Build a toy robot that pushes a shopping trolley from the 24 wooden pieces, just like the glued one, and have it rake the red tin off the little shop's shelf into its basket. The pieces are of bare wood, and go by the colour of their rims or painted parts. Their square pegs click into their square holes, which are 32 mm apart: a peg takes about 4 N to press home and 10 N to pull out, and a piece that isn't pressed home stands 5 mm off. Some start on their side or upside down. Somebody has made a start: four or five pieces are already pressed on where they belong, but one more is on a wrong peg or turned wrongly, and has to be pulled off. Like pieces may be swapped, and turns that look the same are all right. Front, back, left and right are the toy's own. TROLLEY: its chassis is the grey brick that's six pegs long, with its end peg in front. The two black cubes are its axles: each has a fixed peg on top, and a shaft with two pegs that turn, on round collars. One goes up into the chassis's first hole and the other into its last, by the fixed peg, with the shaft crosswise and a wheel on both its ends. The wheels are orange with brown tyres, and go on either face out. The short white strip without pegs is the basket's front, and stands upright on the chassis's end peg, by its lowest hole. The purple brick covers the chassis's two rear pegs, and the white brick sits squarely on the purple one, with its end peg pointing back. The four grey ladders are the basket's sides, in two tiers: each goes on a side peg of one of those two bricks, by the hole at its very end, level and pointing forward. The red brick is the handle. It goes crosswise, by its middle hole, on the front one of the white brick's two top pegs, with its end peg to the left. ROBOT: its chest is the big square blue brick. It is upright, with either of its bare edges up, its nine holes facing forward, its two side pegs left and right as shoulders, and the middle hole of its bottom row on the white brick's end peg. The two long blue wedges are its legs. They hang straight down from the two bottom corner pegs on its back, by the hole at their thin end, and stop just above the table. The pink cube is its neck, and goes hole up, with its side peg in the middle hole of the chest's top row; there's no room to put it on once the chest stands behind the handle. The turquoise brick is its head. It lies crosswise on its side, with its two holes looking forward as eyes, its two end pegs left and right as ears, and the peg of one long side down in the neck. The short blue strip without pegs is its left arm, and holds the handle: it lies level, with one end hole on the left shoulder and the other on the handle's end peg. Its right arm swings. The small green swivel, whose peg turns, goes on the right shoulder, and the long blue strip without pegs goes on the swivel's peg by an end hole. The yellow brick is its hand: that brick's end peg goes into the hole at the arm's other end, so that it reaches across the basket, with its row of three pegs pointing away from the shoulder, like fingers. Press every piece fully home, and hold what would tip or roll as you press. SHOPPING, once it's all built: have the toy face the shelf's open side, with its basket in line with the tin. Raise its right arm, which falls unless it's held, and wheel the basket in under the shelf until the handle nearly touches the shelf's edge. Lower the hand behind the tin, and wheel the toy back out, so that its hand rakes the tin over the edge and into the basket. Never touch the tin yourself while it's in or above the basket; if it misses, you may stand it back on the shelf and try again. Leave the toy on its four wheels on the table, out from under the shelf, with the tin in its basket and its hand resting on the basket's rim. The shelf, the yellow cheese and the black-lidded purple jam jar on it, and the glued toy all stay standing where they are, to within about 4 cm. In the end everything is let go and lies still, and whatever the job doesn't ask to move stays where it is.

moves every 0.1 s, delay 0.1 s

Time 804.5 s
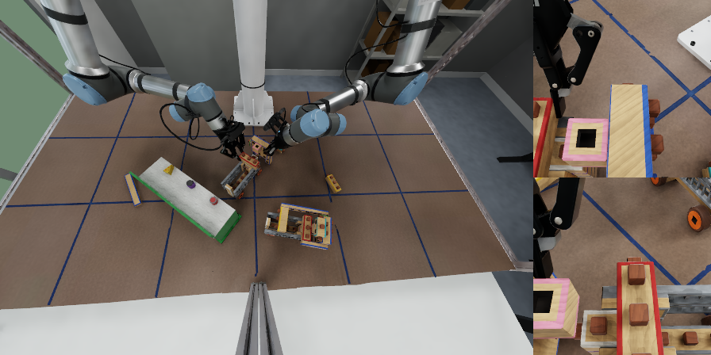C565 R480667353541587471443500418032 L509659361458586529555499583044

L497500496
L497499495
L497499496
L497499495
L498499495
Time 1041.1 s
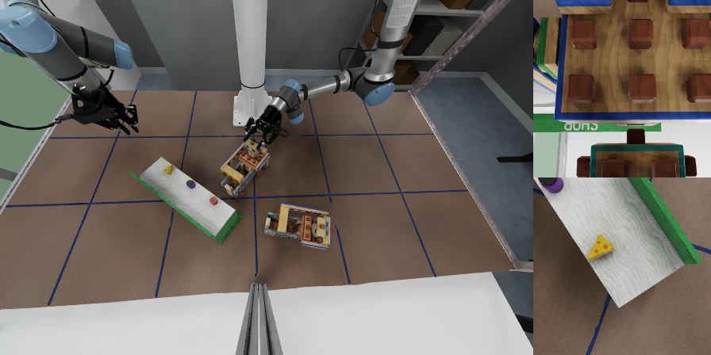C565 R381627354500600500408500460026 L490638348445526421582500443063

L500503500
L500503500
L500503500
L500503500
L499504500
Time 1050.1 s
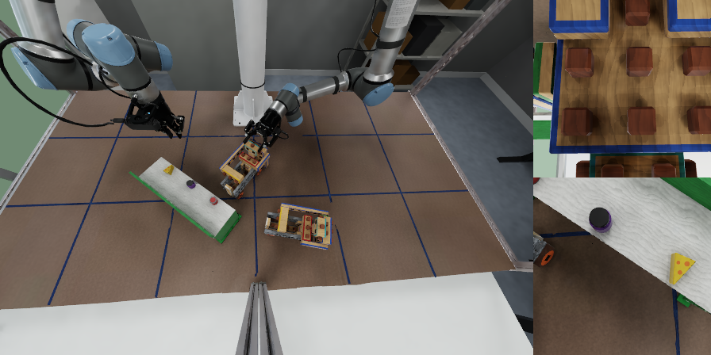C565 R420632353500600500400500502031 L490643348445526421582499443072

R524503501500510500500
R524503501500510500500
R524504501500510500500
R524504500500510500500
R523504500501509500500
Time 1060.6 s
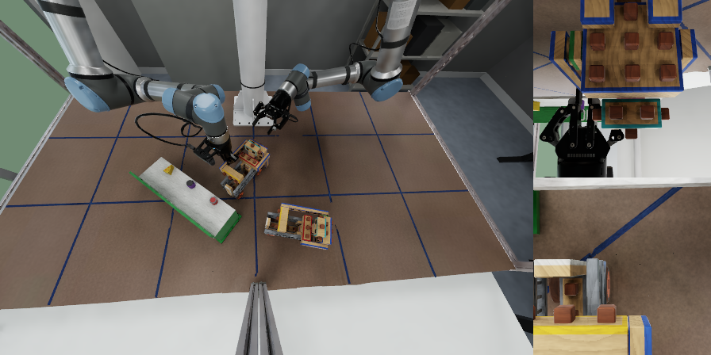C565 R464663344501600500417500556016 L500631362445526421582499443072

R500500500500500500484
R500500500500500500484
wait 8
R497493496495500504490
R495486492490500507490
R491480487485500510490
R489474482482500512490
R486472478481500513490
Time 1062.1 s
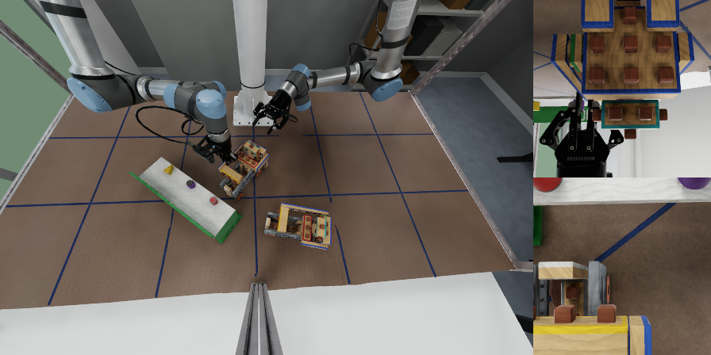C565 R462661342494600492417500556016 L500631362445526421582499443072

R484471475480500513490
R482471472479500514490
R480471470479500514490
R482477472484500511490
R483484474489500507490
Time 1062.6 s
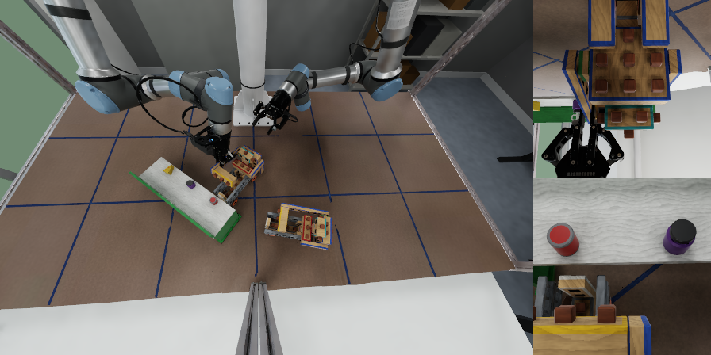C565 R457653333480594472418500557016 L500631362445526421582499443072

R485490477494500504490
R486494478497499502490
R488496481
R487498481
R487498481
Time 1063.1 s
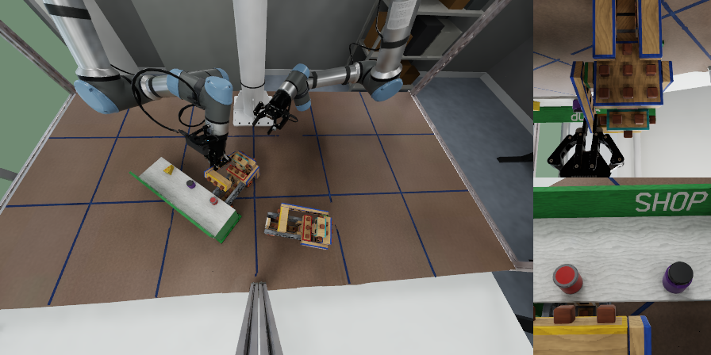C565 R453651327477592467417499556016 L500631362445526421582499443072

R487499480
R486499479
R488499482
R488499482
R488499482
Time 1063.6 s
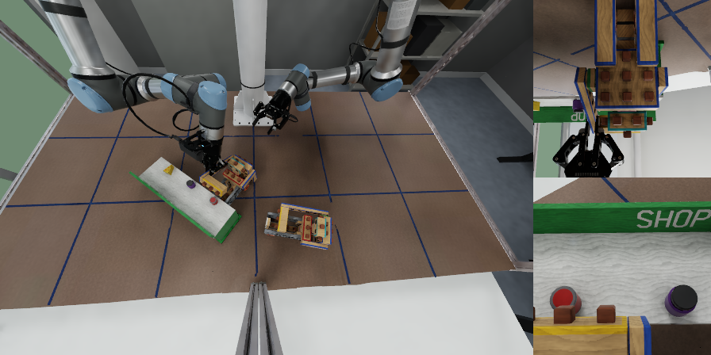C565 R449651322477591467417499556016 L500631362445526421582499443072

R487499480
R487499480
R489499484
R490499484
R490499485
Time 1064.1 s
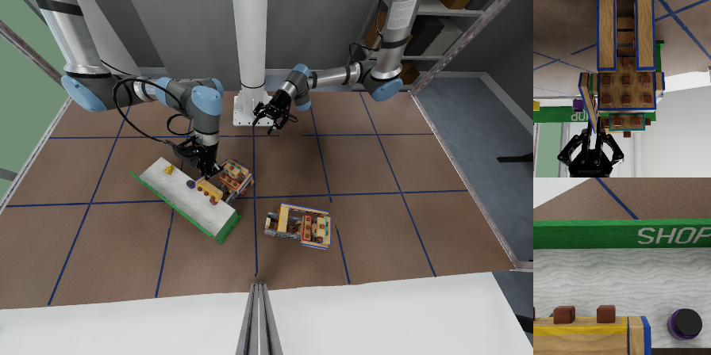C565 R446651317477591467417499556016 L500631362445526421582499443072

R490499485
R490499485
R491499486
R492499488
R493499489
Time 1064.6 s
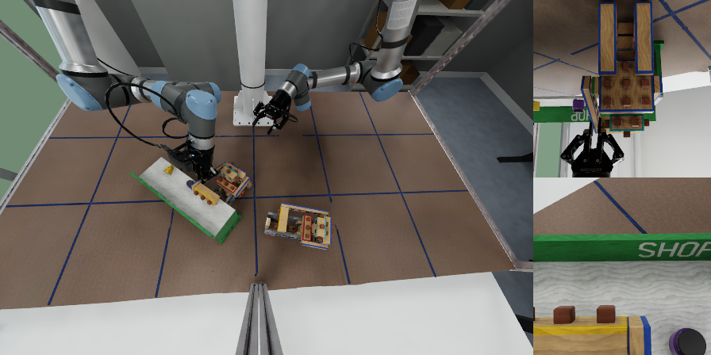C565 R443651313477591467417499556016 L500631362445526421582499443072

R493498490
R493498491
R494498491
R494499491
R495499492
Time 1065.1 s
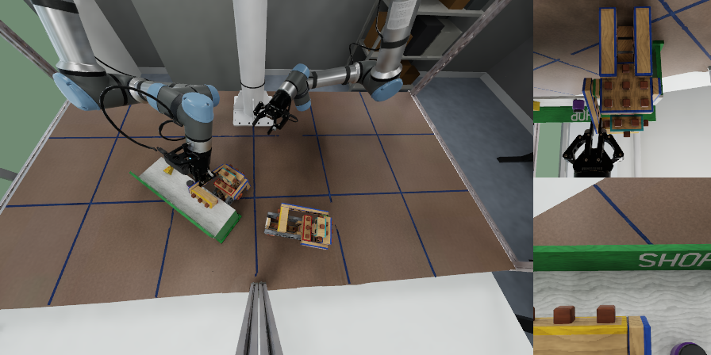C565 R441651311477591467417499556016 L500631362445526421582499443072

R495499492
R495499493
R496499494
R496499494
R496499495
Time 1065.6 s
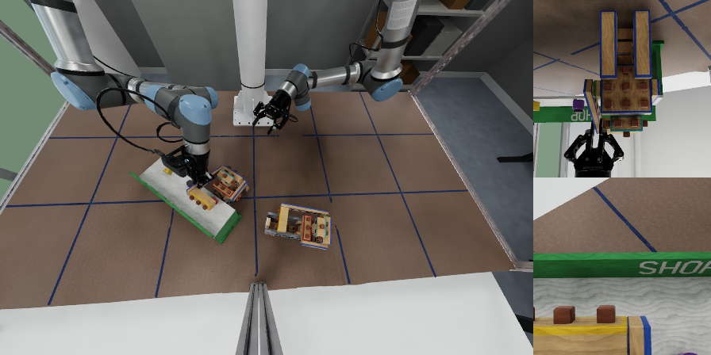C565 R440651309477591467417499556017 L500631362445526421582499443072

R496499495
R496499495
R497499495
R497499495
R497499495
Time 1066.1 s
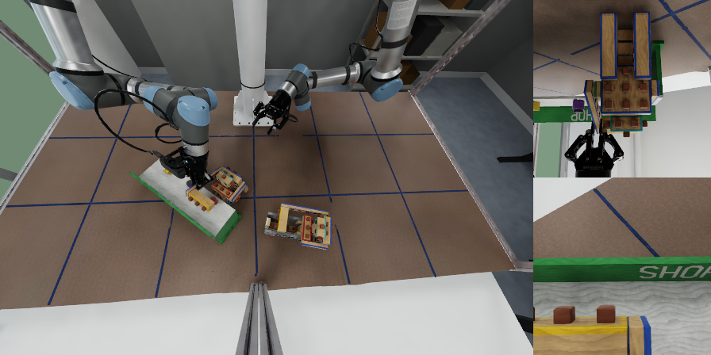C565 R439651308477591467417499556017 L500631362445526421582499443072

R497498495
R497498495
R497498495
R497498496
R498498497
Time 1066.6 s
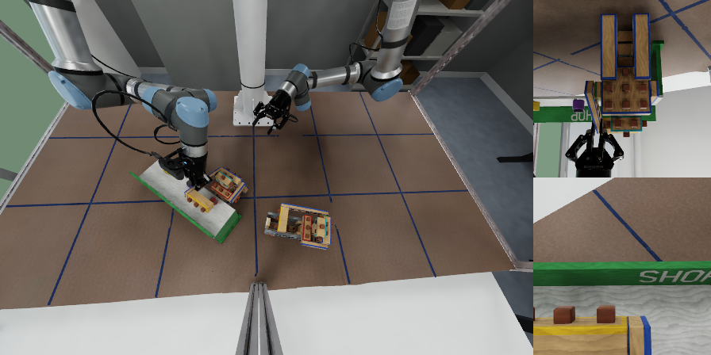C565 R439651307477591467417499556016 L500631362445526421582499443072

R498499497
R499499498
R499499498
R499499498
hold
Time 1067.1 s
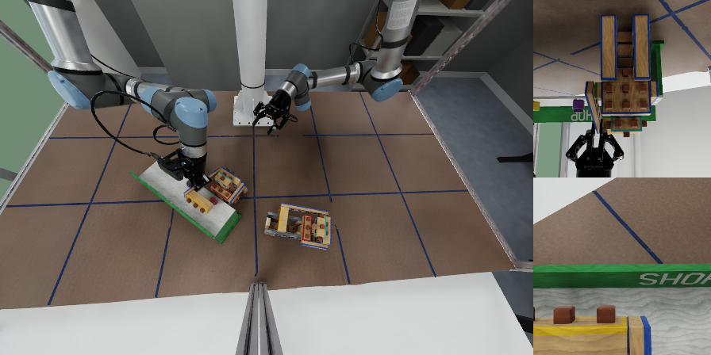C565 R438651307477591467417499556017 L500631362445526421582499443072

hold
hold
hold
hold
hold
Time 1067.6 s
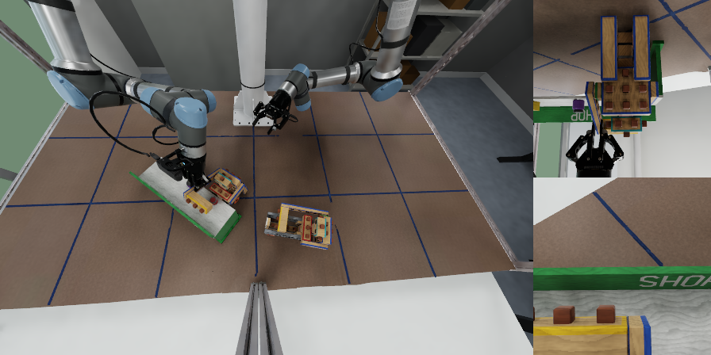C565 R438650306477591467417500556017 L500631362445526421582499443072

hold
R500502499501500498490
R499504498503500497490
R498509497507500495490
R496513496510500494490
R496516496512500493490
R496517496513500492490
R497516496513500492490
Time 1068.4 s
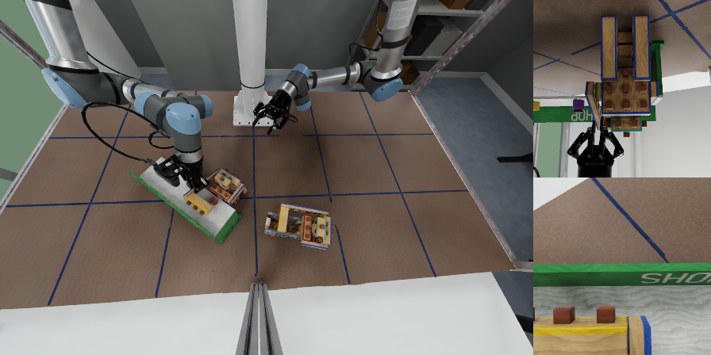C565 R437654305483595475417500556017 L500631362445526421582499443072

R497515497512500493490
R500512500509500494490
R502509503507500496490
R506507509505500497490
R509506513504500497490
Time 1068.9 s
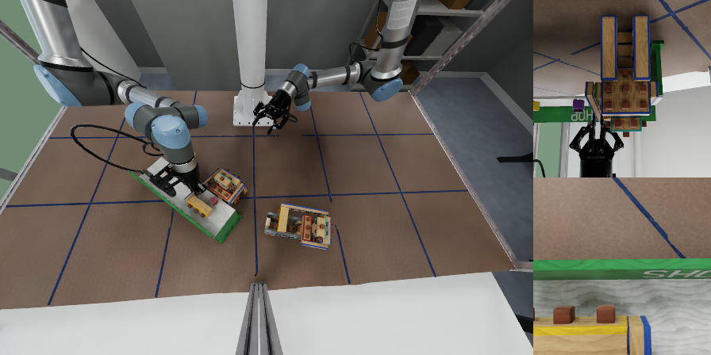C565 R437658305489598485417499556017 L500631362445526421582499443072

R511505517504500498490
R513505520504500498490
R511504518503500498490
R511504518503500498490
R512504519
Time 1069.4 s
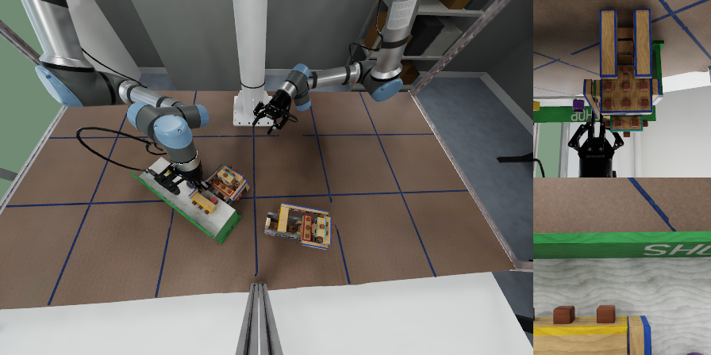C565 R440659309491599488417499556017 L500631362445526421582499443072

R510503516
R511502517
R512502518
R510501516
R511501517
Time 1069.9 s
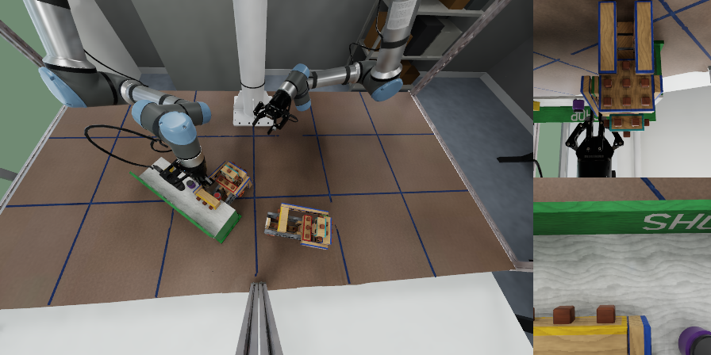C565 R443659314492599489417499556017 L500631362445526421582499443072

R511501518
R510501516
R510501517
R511501518
R511501518
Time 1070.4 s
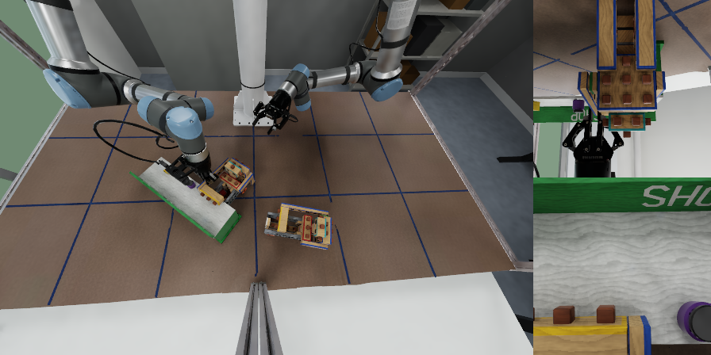C565 R446659318492599489417499556017 L500631362445526421582499443072

R512501520
R513501521
R513501522
R514501522
R511501518
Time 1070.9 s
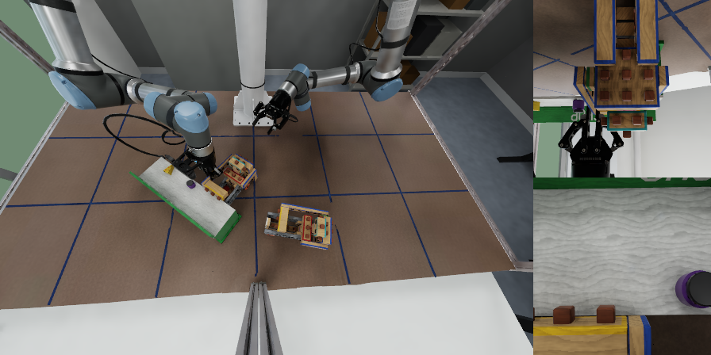C565 R450659324492599489417500556017 L500631362445526421582499443072

R511502517501500500490
R510503517502500499490
R511504517
R511504518503500498490
R511504517503500498490
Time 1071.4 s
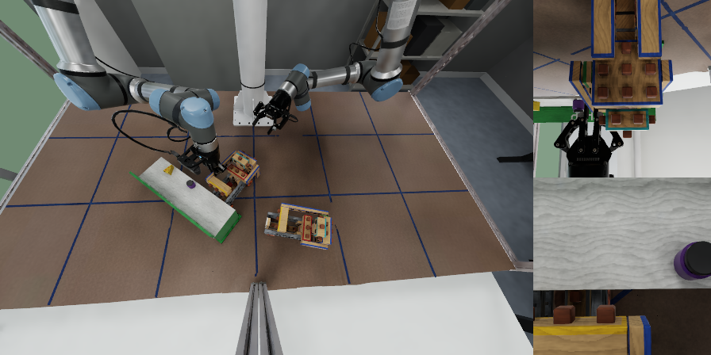C565 R453660328493599490417499556016 L500631362445526421582499443072

R509503514503500498490
R508503513503499498490
R507503512502499498490
R507504512502499498490
R507504512502500498490
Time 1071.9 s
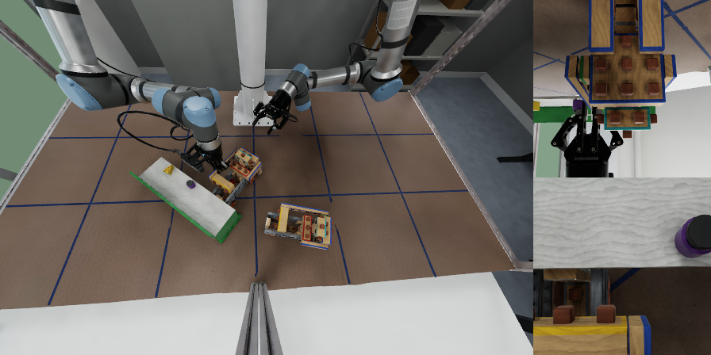C565 R455661332495600493417500556016 L500631362445526421582499443072

R507504511
R506504510503500499490
R505503509
R505503508
R505503507
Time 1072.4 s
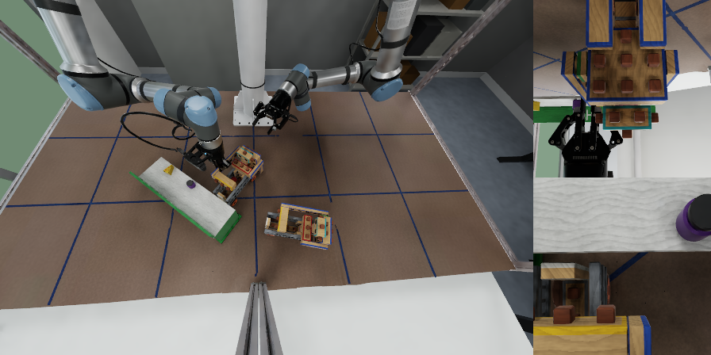C565 R457661334496600495417500556016 L500631362445526421582499443072

R505503507502500499490
R504503507
R504502506
R504502506
R503502505
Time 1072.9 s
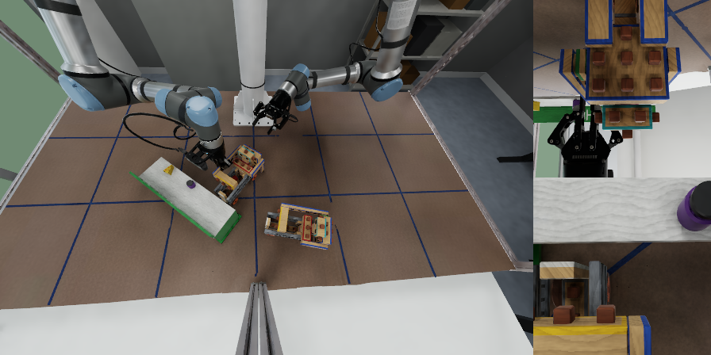C565 R458662336497600496417499556016 L500631362445526421582499443072

R503502505
R503502505
R503501506
R503501506
R503501506
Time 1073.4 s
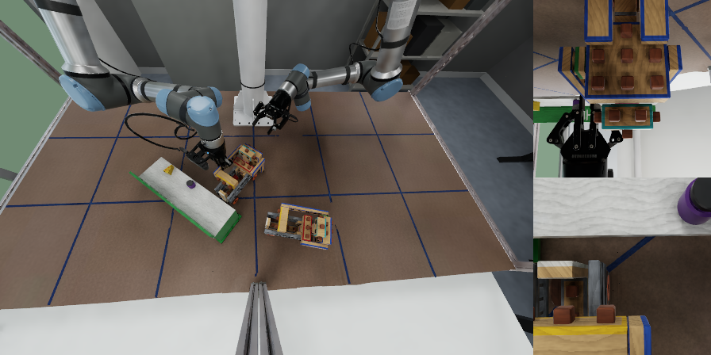C565 R459662337497600497417499556017 L500631362445526421582499443072

R503501506
R502501505
R502501505
R502501504
R502501504
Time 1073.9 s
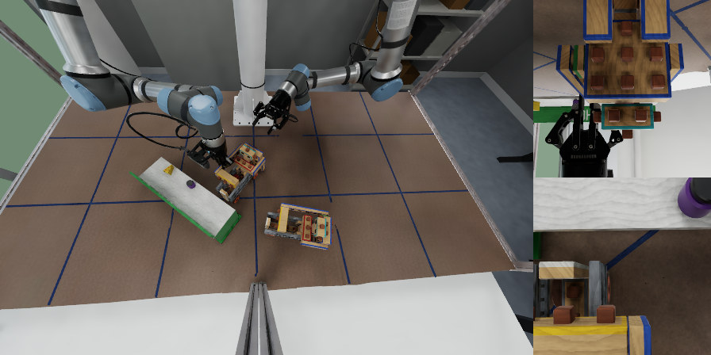C565 R459662338497600497417500556017 L500631362445526421582499443072

R501501503
R501500502
R500500501501500500514
R500500501501500500510
R500500501501500500510
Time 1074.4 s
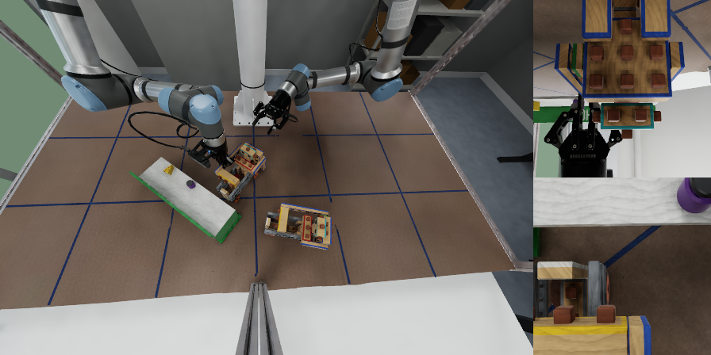C565 R460662339497600497417499556016 L500631362445526421582499443072

R500500500500500500510
R500500499500500500510
hold
hold
hold
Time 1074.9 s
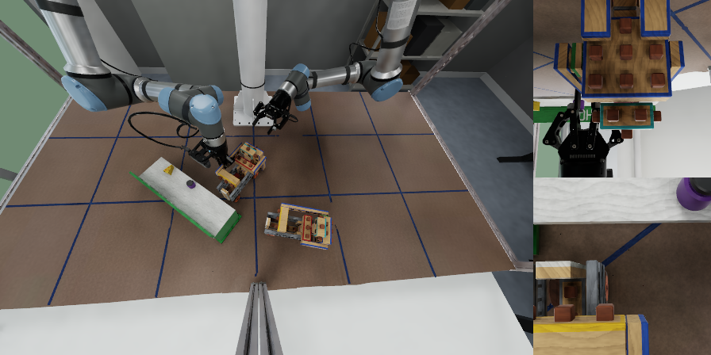C565 R460662339497600497417499556026 L500631362445526421582499443072

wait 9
R500493501
R500486501
R501475501
R501466501
R502455501
R502447502
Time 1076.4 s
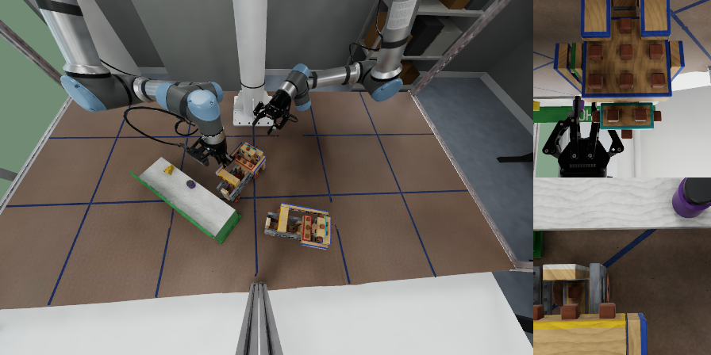C565 R460656339497600497417499556026 L500631362445526421582499443072

R501445502
R501447502
R501460501
R501474501
R500485501
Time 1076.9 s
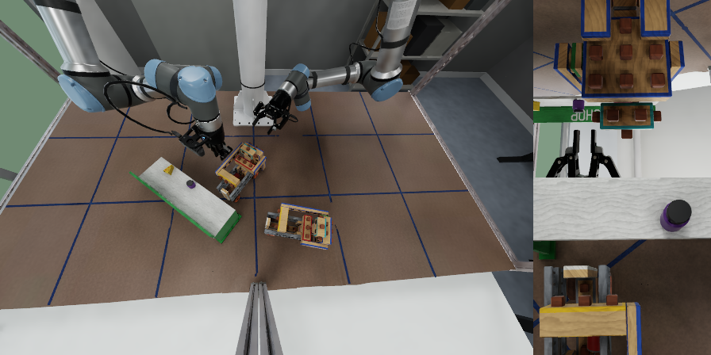C565 R460642339497600497417499556026 L500631362445526421582499443072

R500492501
R500496501
R500498501
hold
hold
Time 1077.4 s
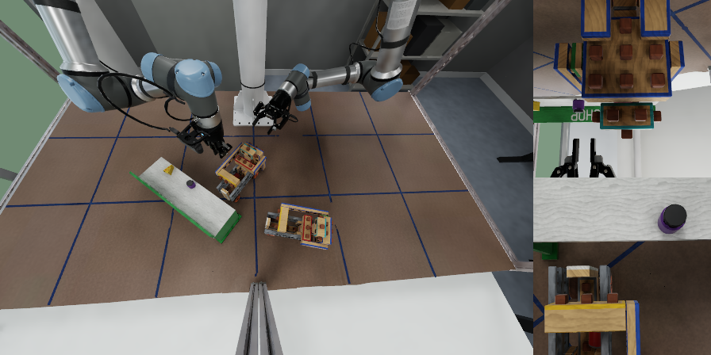C565 R460640339497600497417499556026 L500631362445526421582499443072

hold
hold
hold
hold
hold
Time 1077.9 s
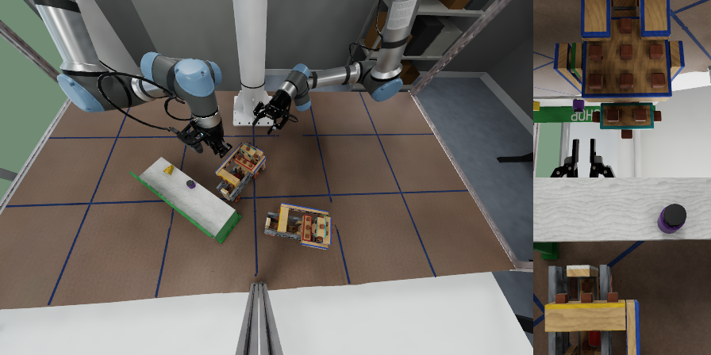C565 R460640339497600497417499556026 L500631362445526421582499443072

hold
hold
hold
hold
hold
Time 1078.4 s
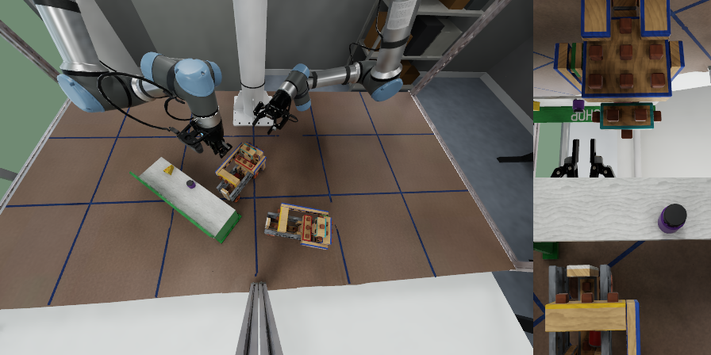C565 R460640339497600497417499556026 L500631362445526421582499443072

hold
hold
hold
hold
hold
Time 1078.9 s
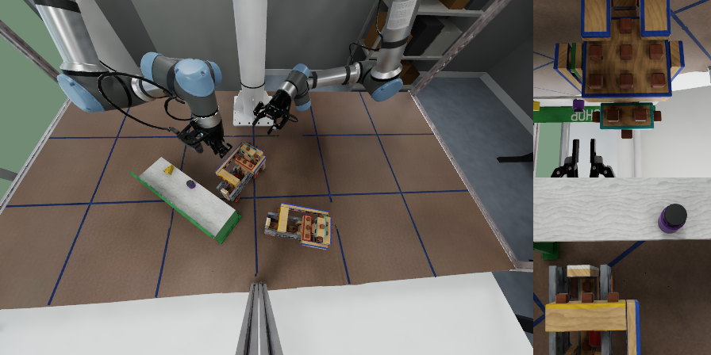C565 R460640339497600497417499556026 L500631362445526421582499443072

done
